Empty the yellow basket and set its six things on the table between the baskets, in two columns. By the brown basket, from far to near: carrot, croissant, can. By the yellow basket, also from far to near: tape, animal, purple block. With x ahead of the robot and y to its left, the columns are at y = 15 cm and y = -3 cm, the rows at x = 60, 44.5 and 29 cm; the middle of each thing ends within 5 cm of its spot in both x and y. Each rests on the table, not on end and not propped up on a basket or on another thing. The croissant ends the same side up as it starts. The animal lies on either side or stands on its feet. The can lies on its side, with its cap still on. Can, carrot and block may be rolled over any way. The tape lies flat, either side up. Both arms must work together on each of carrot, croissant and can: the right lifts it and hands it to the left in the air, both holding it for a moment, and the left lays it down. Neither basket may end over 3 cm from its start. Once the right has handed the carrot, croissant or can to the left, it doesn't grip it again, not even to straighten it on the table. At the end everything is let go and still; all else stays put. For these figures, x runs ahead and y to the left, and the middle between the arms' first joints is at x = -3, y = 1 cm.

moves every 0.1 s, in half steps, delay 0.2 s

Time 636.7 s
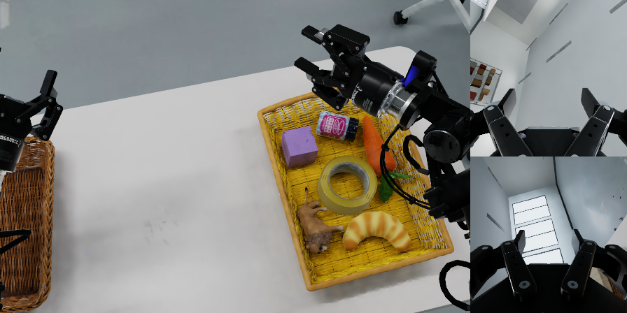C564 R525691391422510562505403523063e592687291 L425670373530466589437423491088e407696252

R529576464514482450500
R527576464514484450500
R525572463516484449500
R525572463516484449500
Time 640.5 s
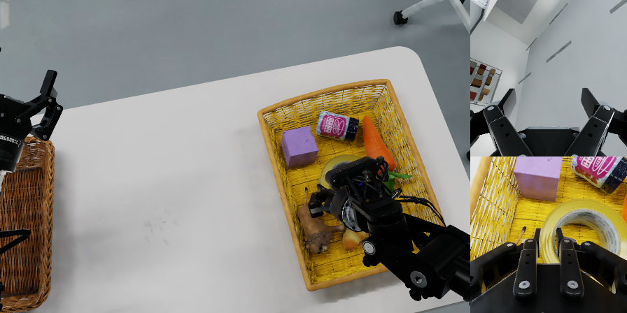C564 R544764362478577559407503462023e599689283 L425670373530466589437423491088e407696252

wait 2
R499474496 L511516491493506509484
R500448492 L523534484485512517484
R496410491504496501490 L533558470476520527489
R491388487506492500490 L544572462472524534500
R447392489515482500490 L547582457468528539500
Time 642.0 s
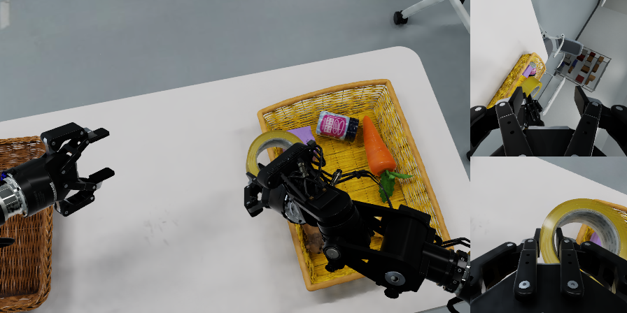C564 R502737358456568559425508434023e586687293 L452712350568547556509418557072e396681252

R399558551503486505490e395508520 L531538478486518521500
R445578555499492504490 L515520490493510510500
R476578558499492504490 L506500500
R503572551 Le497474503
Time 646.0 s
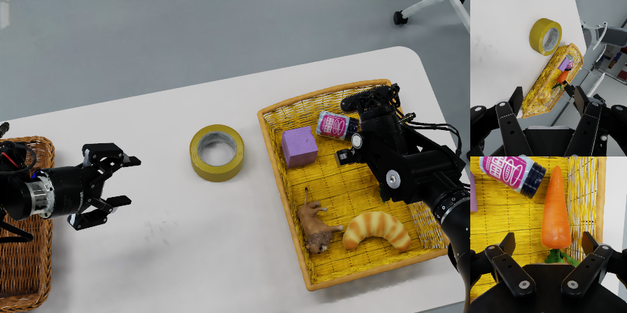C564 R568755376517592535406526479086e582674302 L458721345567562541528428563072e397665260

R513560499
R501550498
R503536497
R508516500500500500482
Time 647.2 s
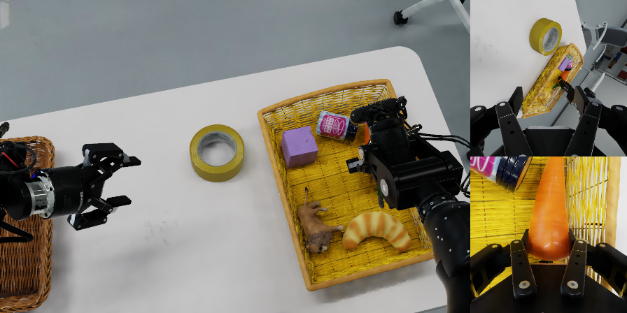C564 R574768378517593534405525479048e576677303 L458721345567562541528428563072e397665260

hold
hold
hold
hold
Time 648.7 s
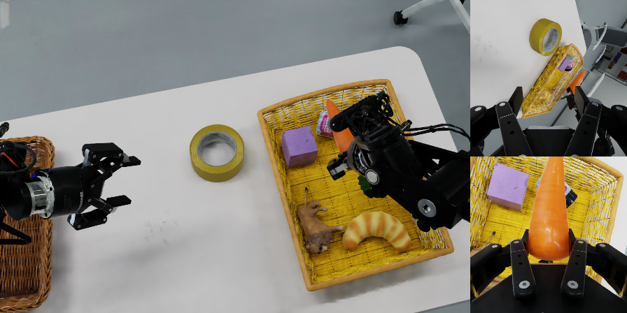C564 R551741369496587550416524452048e596661299 L458721345566562541528428563072e398661261

R368494445524450505490 Le505476505
R365498440524450505490
R364500435522450502490 L517498492
R368498438525452501490 L534500482
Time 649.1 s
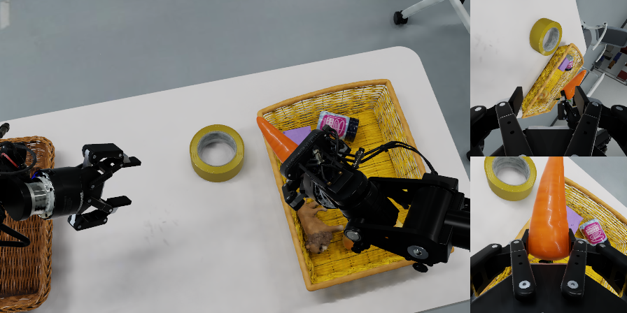C564 R525737360474576560437533430048e594663299 L458721345567562541528428563072e398658262

R375494440525456499490 L551502473
R385490445523458498490 L559502469
R410484458519468499490 L554500471
R433482471515476500490e476522504 L542500476e505488505
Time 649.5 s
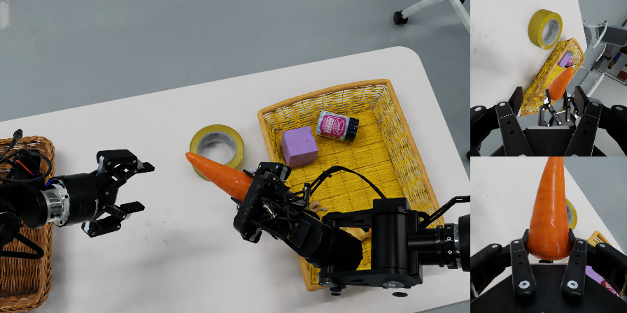C564 R499735349454565561462547421048e586667303 L466721342566562542527428564072e398657262

R466490486508488500490e492518498 L522500489e505488505
R491502493 L509500496
R502504499
hold
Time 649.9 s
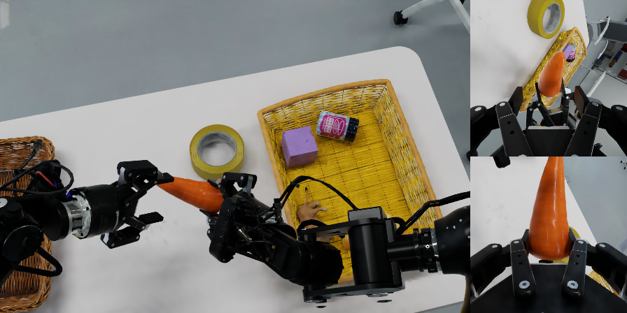C564 R488732344446560559473554421048e580670304 L472721338567562541528428563072e398656262

hold
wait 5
L514514508
L530528519
L540540520
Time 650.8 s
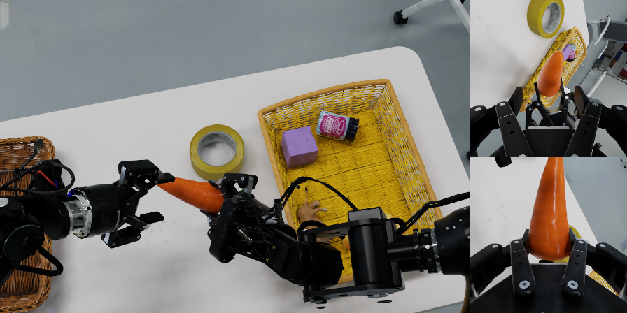C564 R488733344446560559473554420048e580670304 L473721339566562542528428563072e400657264

L540544520
L533536515
L526528511
L513516506499500502460
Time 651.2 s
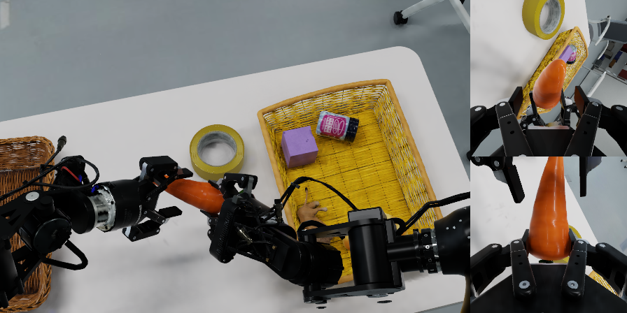C564 R488733344446560559473554420048e580670304 L480727343567562542528428563072e404660268

L504508501499500502460
L498504499500500500460
L500502500500500500460
L500502500500500500461
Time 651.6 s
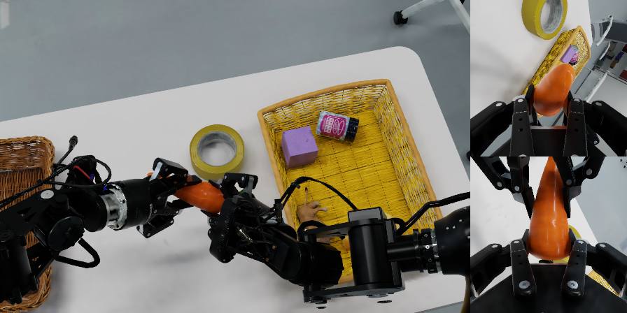C564 R488733344446560559473554421048e580670304 L483730344566562541528428563041e407662270

L500502500500500500461
L500502500500500500461
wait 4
R500498500500500500520
R500498500500500500520
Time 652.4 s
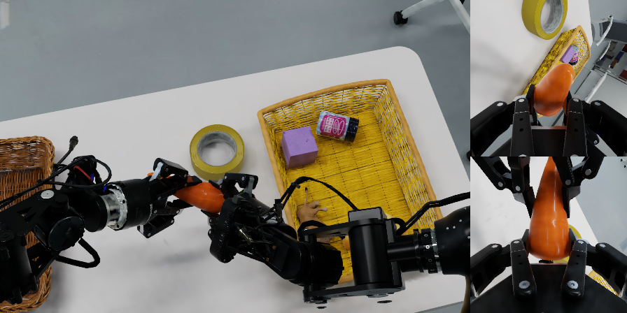C564 R488733344446560559473554421048e581670304 L483730344566562541528428563040e407662270

R500498500500500500518
R501498504
R501498504
R501498504
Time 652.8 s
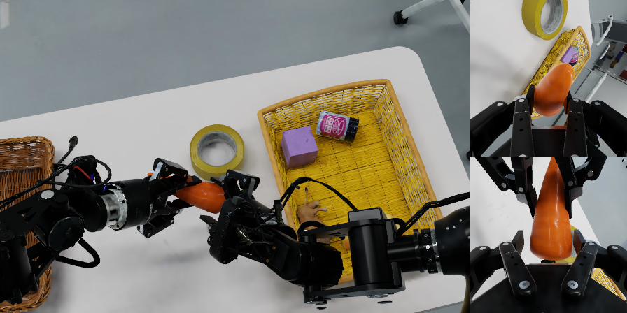C564 R488733343446560559473554420067e581670304 L483730344566562542528428563040e407662270

R501498504
R515482490
R530466473
R568470465490506497500 L491506504497488495490
R598482467481514493500e580484466 L483512510494478490490
R622508486475520491500e587484456 L469522516492464483490
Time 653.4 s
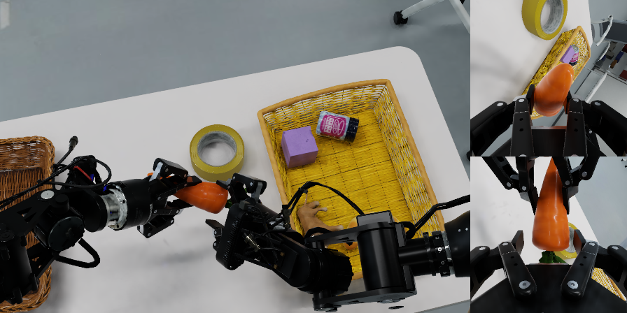C564 R492730339446561558473553419067e585668302 L482730345566562542527428564040e407663270

R630536495469524491500 L462526525491454479490
R640552506466526488500 L454534524487450478490
R636552511468526489500 L451532526486448475490
R638554518468528489500 L449532527487448473490
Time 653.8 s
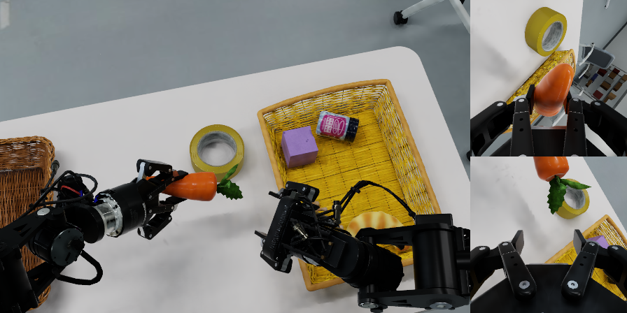C564 R519734335459577549464535414067e602663294 L475735350558556559495430572040e404669267

R639558514466528488500 L449534525487448473490
R639558514466528488500 L447536527487448473490
R639558514466530488500 L447534527487448472490
R632552512465528490500 L445536526487448472490
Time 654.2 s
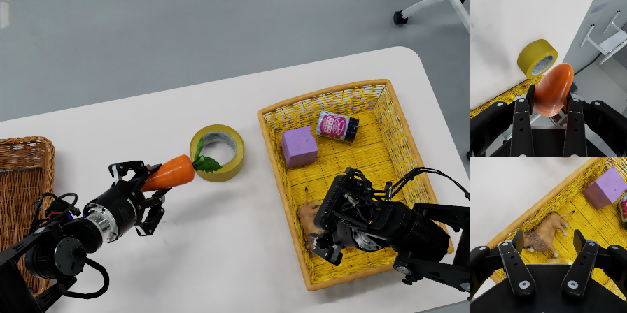C564 R545746338473590534450517415067e609657288 L465740356543552574455442568040e404678263

R624546510467526491500 L445538526488450470490
R597530510477520492500 L443540526486450469490
R571520507485516494500 L441542527486450469490
R533510501492508498500 L442544528488450468490e533550493
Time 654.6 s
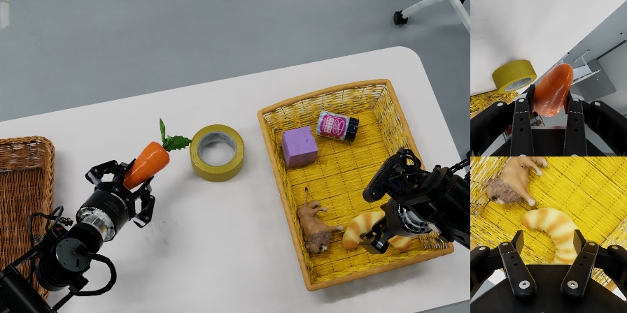C564 R566754339482597518438503422067e610656287 L454746362528551581426458552040e406685261

R516504502 L443548526488450468490e540548497
L450556521488454468490
L459554522490460470490
L474550518492468475490
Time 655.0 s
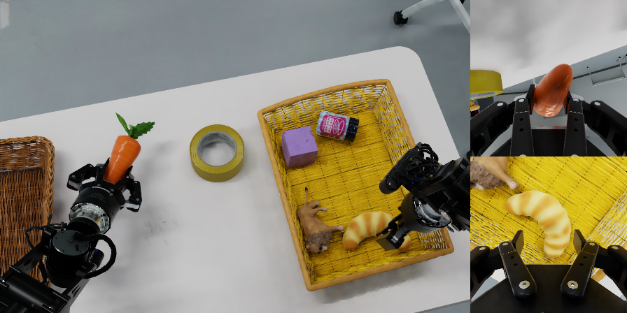C564 R572756339484598514434500425067e610656287 L441756368508554584403484520040e414694261

L487546515495474480490
L499540512497486489490
Re494490507 L503532511499496496490
Re494488507 L504514509501500498522
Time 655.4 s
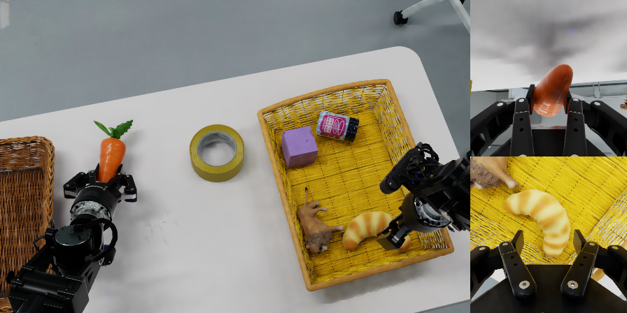C564 R572756339484598514434500425067e610656287 L436765371501557582400497503040e423698263

L503506505500500500522
L503498505502500501520
L503496503
L501496502
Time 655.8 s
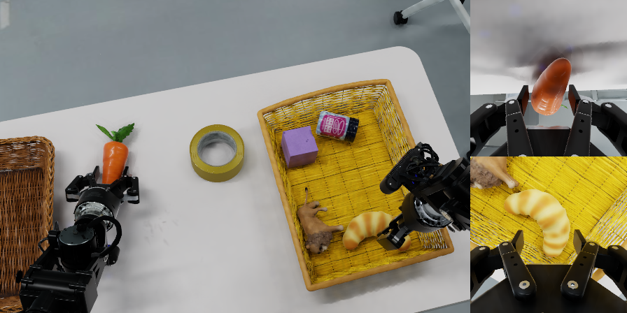C564 R573756339484598514434500425067e609655288 L437769372500557582400498502059e428698265

hold
hold
hold
R513522504 L500482494
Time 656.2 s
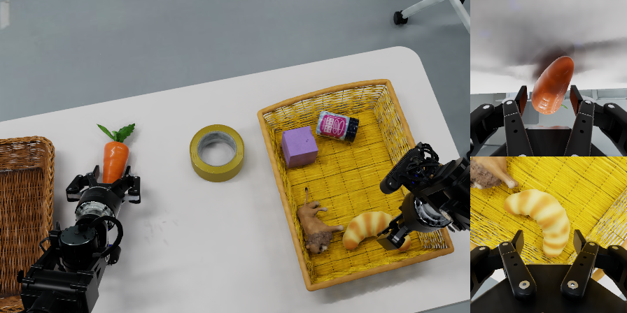C564 R573756339484598514434500425067e609655288 L437768372500557582400498502061e426698264

R526544509 L499464483
R522558502 L497448472
R505560497 L497440466
R497548495 L499436465
R502536494 L499438465
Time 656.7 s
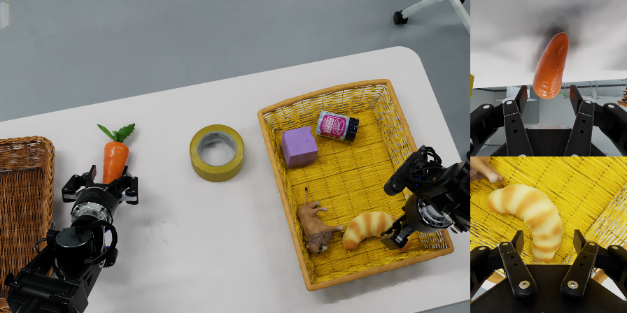C564 R575764341484598515434501425067e608659289 L437760368500557582400498502061e419698261

R501520496 L498448470
R501510496 L498458479
R501502496498500499460 L497480487
R503502497498500499460 L499494496
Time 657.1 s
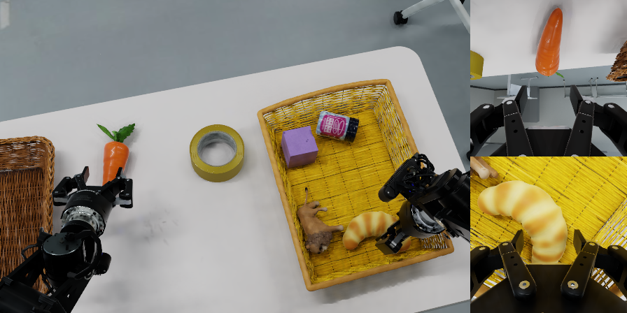C564 R575769341484598515434500425067e606662291 L437749362500557582400498502061e410696255

R501502496500500500460
R501502498500500500460
R499502496500500500460
R501502496498500499460
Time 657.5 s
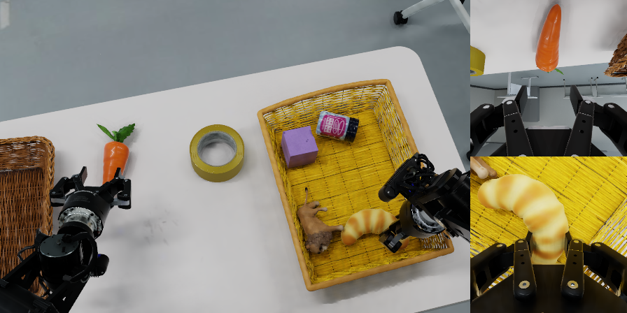C564 R575770341484598515434501425040e605663291 L437747361501557582400498502061e408696254

R501502496
hold
hold
hold
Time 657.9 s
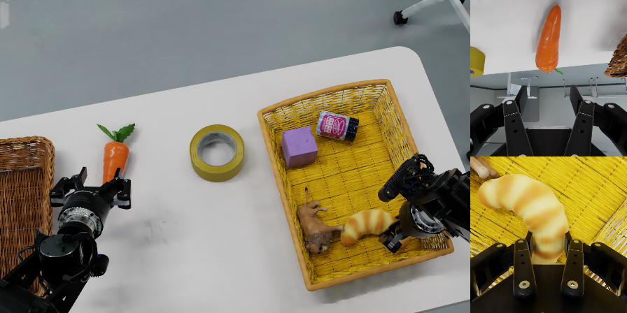C564 R575770341484598514433500425040e606662291 L437747361500557582400498502061e408696254

R503472497 L500500500500500500508
R503442497 L500500500500500500508
R484408504507498504490 L500500500500500500505
R463392506512498510490
R416410512520496516490 L515492490505508505500
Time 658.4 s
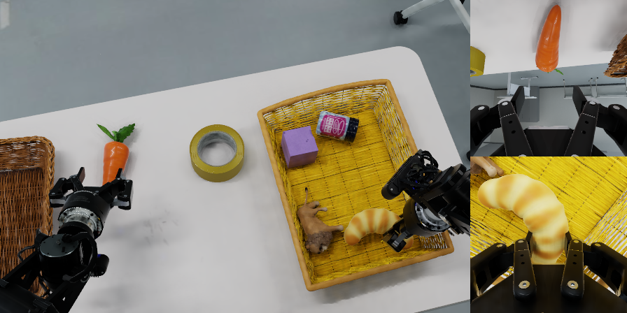C564 R575763340485598514434500425040e608659289 L437747361500557582400498502068e408696254

R381436517526494518490 L531484479509516511500
R356458512526492520490 L551476466514526518500
R354466511525492522490 L563468459518532524500e485510471
R353476507523490521490 L578460451522536527500e486510469
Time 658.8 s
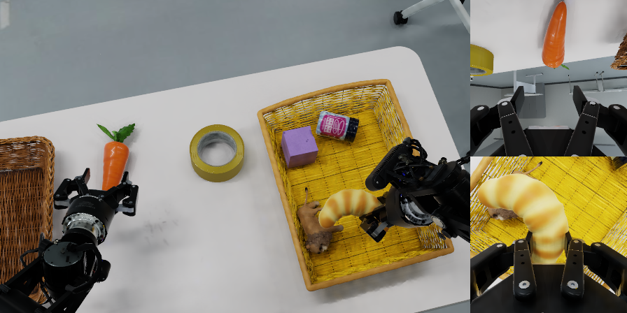C564 R554746344473592530435506424040e609654287 L443744358505552585401490512069e406696252

R353480507523490521490 L585462441522538527500
R350482508523490521490 L588458437521540529500
R350484508523492521490 L589458435521538531500
R358486510522492519490 L583458440521536529500e496504486
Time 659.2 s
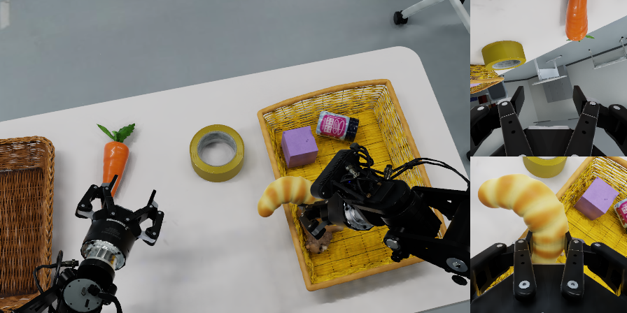C564 R525741347459580544439512422040e602661294 L459735347519540590412467534069e403696247

R368488511520492518490 L578458445520534524500e497506487
R400486509515494514490 L558474454512524518500
R426486504509496511490 L548480463508518515500
R465490505505498505490e483522501 L525486484506510508500
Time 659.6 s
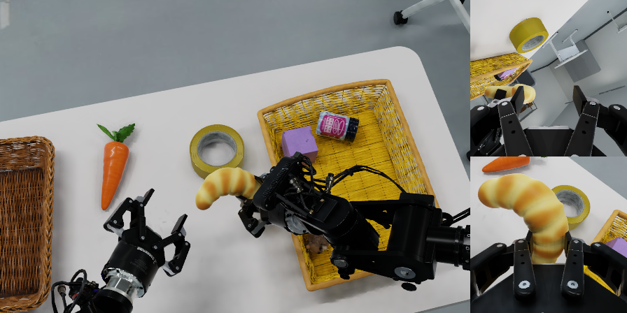C564 R502738350449569552441516421040e592669299 L473728337531533589427448545069e402696246

R487496501e497514497 L509492496
hold
hold
hold
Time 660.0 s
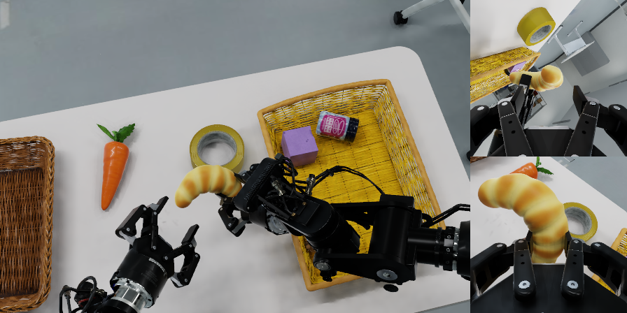C564 R495737350446565553442516420040e587672300 L477726334535532588432444548069e402695247

L509506521
L516514540
L523516550
L527516553
L523514546e534516520
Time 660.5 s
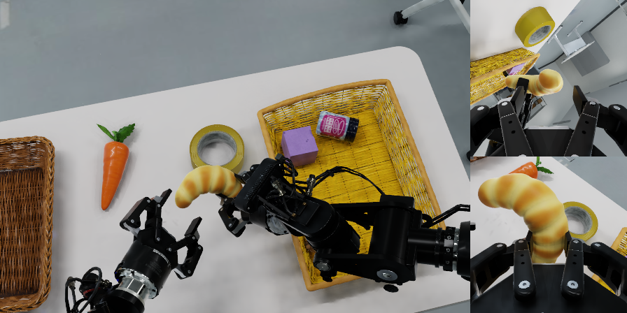C564 R496737350446565553442516420040e587673300 L479728339535532588433443548069e404696249

L518510534e528516512
L508506517499500498460
L505504504499500498460
L502500501500500500460
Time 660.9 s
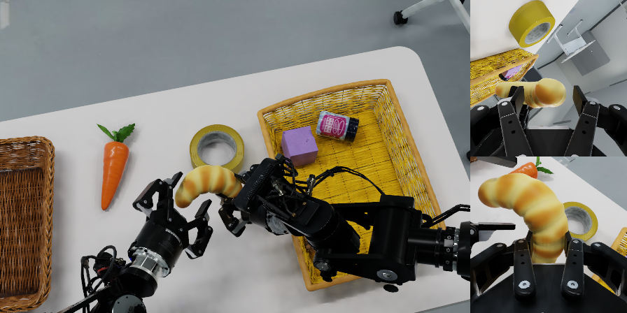C564 R496737350446565553442516420040e587673300 L482730347535532588433443548063e410698254

L502502499500500500461
L502502499500500500462
L502500499500500500462
hold
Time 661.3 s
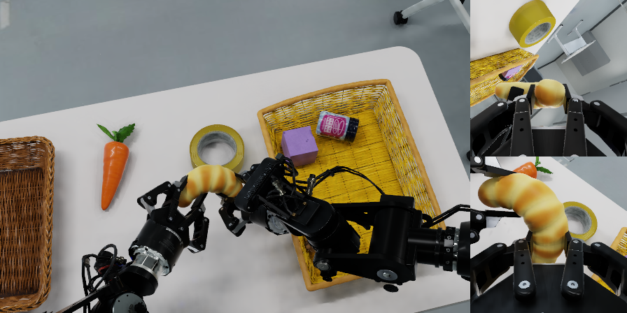C564 R496737350446565553441516421040e587673300 L482730347535532588433443548039e410698254

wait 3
R498500499500500500520
R498500499500500500520
R498500499500500500518
L500502500500500500466
L500502500500500500466
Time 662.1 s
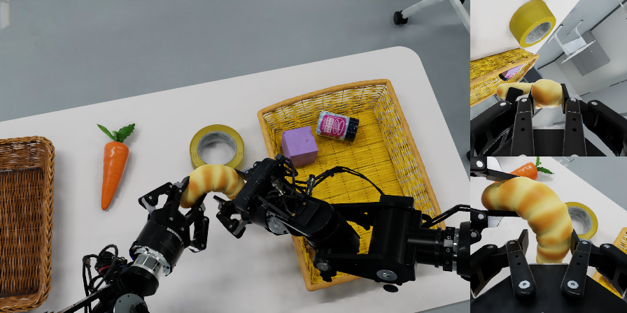C564 R495737350446565553442516420057e588673300 L483730347535532588433443548035e411698254

L500500500500500500466
hold
R516484488
R530466473
R560468465488508499500 L481514495496492493490
R586480466476518497500 L463530490494484486490
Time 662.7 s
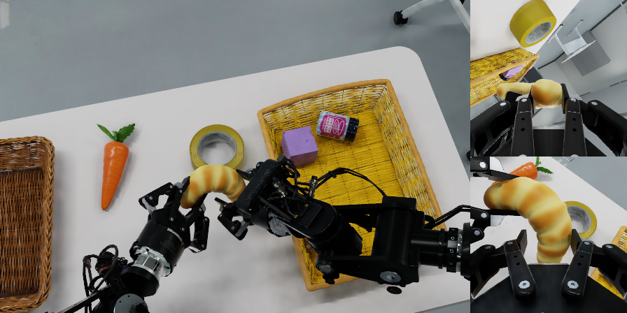C564 R498734347446565553442516420059e591671299 L483730347535532588433443548035e411699252

R607512482464526496500 L437550478487474480490
R615544490457530496500 L419560471482468474490
R615566503456534494527 L404562463479462469490e496542412
R610576508457534492527 L396564456480460467490e500540404
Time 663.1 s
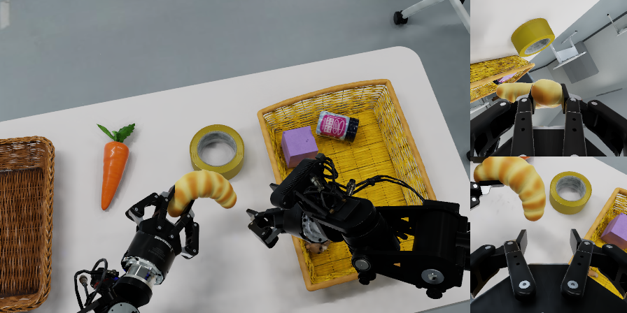C564 R516736341454578542430498429059e600666295 L472738344526534590419457540035e410703245

R595574510460532493517 L394570454476460466490
R587572510462530494500 L392570455476460468490
R567556504470522496500 L404564471480464474490
R551538502480518497500 L419568477482470476490e519518455
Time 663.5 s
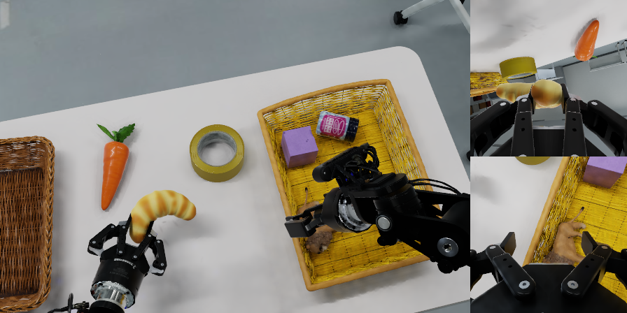C564 R534749343465589528417484447085e604665292 L455749337512543590404480522035e410709231

R528520497490510497500 L446566491484476481490e534524476
R511510497 L471568500486480484490
R503504497 L494550507493490490490
R502504499 L497532510
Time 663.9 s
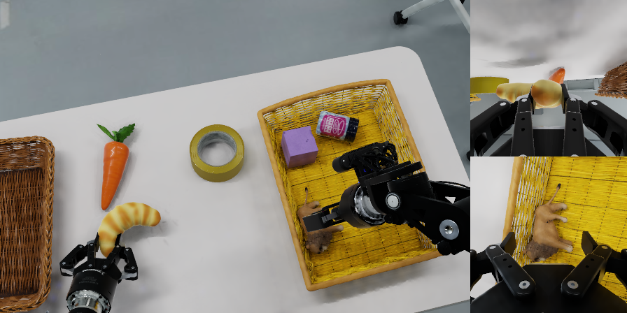C564 R542755343469593521412480458085e603666292 L441762334501552585400497503035e412712224

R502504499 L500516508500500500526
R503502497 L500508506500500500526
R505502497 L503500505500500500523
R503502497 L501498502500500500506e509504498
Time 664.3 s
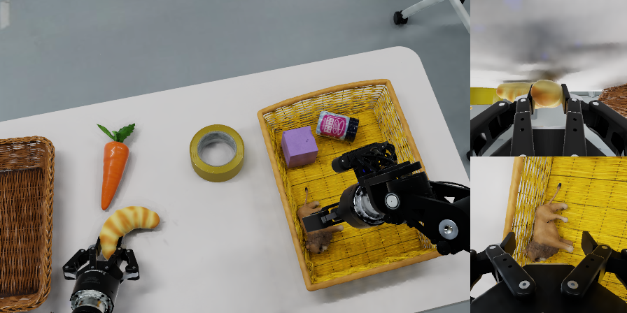C564 R542755343469593521412480458085e603666292 L440768334500554584400500500046e415713226

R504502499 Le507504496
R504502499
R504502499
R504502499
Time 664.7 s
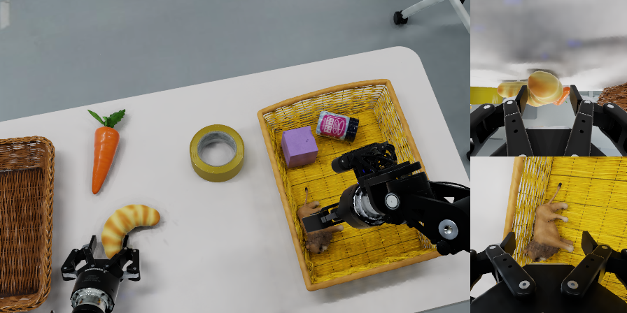C564 R541755343469593521412480458085e603666292 L440768335500554584400500500060e416714226

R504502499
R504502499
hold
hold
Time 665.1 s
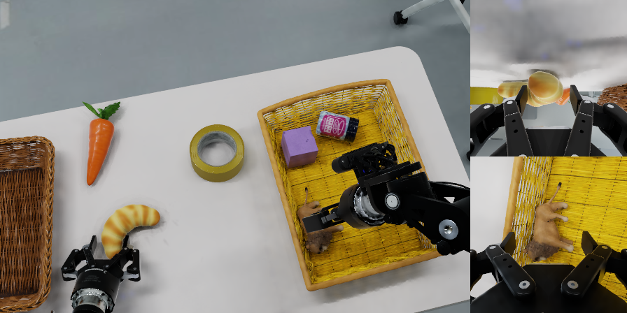C564 R542755343469593520412480458085e603667292 L440768335500554584400500500060e416714225

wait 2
R498526501 L500484492
R493550502 L501466482
R490558499 L495448472
R489552501 L495440465
R491540502 L496438463
R492532500 L496438463e499498458
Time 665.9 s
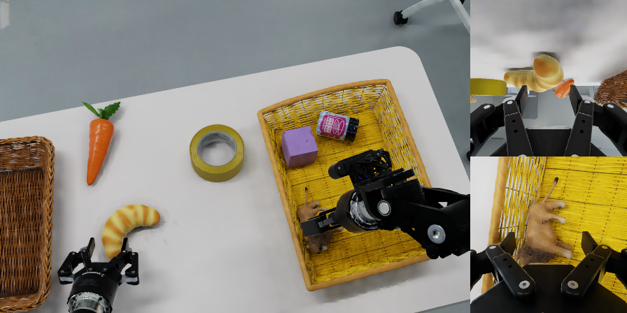C564 R542764344469593521412480458085e600671293 L441760331500554584400500500060e414713221

R488514497499500502481 L496450470e506502462
R485504494499500502481 L498460477
R481496493500500500466 L499480487
R479496492500498500477 L497494497
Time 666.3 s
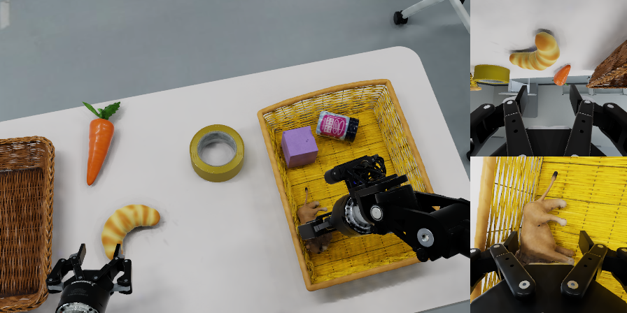C564 R541769344470593520411480458074e598674294 L440749325500554584400500500060e413712215

R482494497499498502460 L496502499
R489494501501500502460
R491496502501500502460
R491496502501500502460
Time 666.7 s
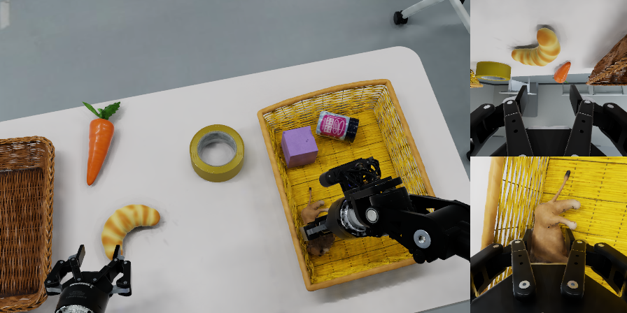C564 R539769342470593520411480458046e597674294 L440747324500554584400501500060e413712214

R494496500499500502460
R494496500
R493496502
R495496503
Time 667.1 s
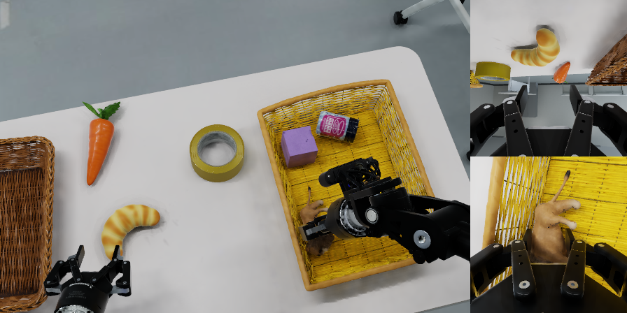C564 R538769342470593520412480458046e597674294 L440747324500554584400500500060e413712214

R495496503
R493496502
R493496502
R495496503
R495496503
R496468501 L508492500497510495520
R498440501 L516484502495520488520
R489398509506494502490 L521466508495530482513
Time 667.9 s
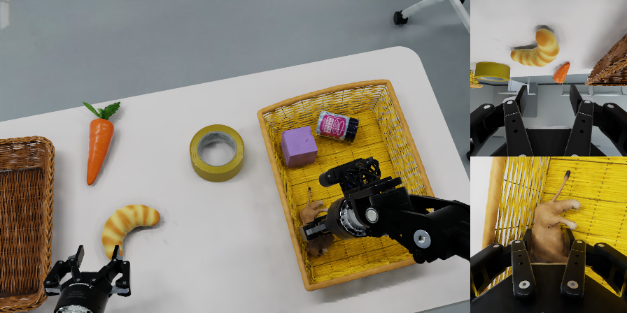C564 R539768342470593519412480458046e598673294 L440748323502555584400501501064e412711214

R482374512509488505490 L526460509492536477500
R438378520513484506490 L528452512492542475500e423432547
R407396528513482504490 L532450513490544475500e424422558
R366444521509478505490 L529448514492544475500
